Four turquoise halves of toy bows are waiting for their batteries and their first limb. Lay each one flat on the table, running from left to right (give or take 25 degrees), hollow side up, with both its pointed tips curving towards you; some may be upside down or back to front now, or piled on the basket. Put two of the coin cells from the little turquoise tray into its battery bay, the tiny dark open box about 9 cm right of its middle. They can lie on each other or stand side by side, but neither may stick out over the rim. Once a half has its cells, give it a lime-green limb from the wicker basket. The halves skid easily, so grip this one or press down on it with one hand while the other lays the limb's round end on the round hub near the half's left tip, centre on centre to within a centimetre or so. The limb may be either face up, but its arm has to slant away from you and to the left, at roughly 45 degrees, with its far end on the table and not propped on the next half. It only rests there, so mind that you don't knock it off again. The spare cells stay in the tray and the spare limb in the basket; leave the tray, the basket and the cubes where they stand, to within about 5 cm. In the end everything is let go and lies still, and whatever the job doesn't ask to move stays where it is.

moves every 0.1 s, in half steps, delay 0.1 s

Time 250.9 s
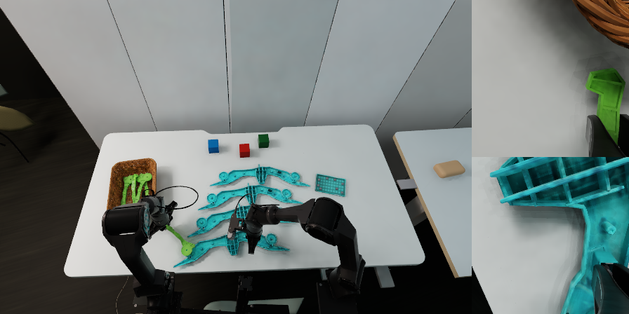C556 R514768334500600500518500598009 L425766346495600502553501585015

hold
hold
hold
hold
R500502500500500500523 L500506504
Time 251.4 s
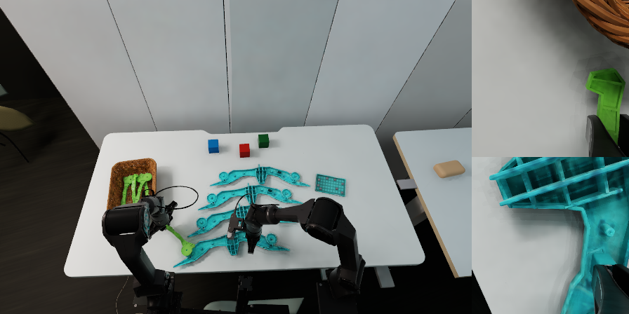C556 R513768334500600500518500598009 L425766346495600502553501585015

R500502500500500500523 L498512508500502500490
R500502500500500500517 L498518510
L495516516
L497510520504502502490
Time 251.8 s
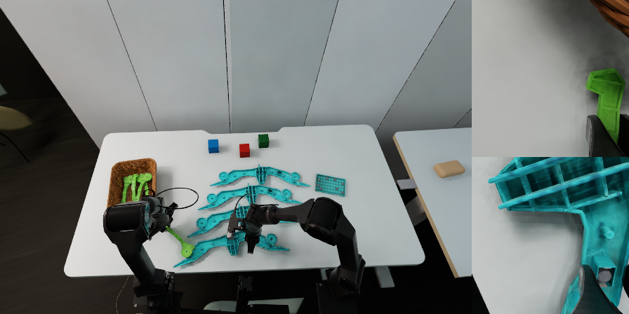C556 R513768335500600500518500598030 L425769345496600499553503585015

R502504498 L497504520506502502490
R500510498 L497498518506502502490
R500514498 L497496516
R500520498 L497496514
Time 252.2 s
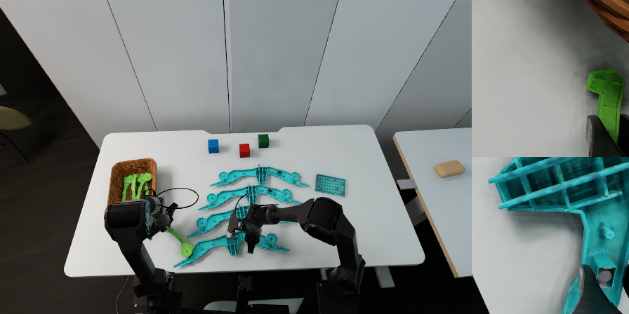C556 R513768335500600500518500598030 L425770345496600499553503585015

R500518498 L497496514
R500518498 L497498512
R500518498 L500498510
R500518498 L500498508
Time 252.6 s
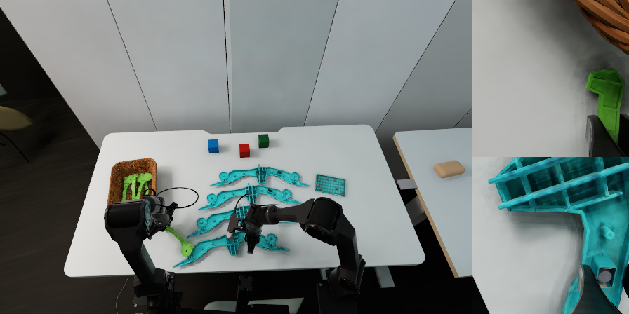C556 R513769335500600500518500598030 L425770346495600500553502585015

R500518498 L500498504
R500518498
R500518498
R500518498
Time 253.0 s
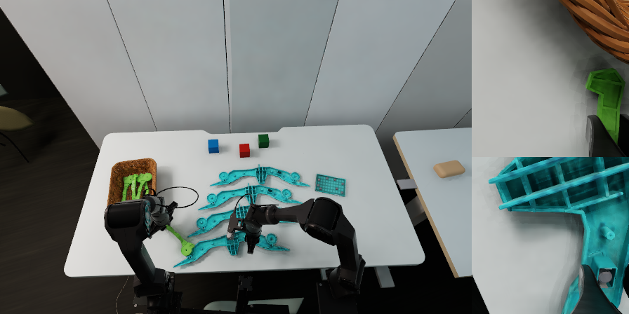C556 R513769334500600500518500598030 L424770347495600501553502585015

R500518498 L502504500
R500516498 L502508500
R500516498 L500510500
R500518498 L502512500
R500518498 L502514500
R500516498 L502514500
R500516500 L502514498
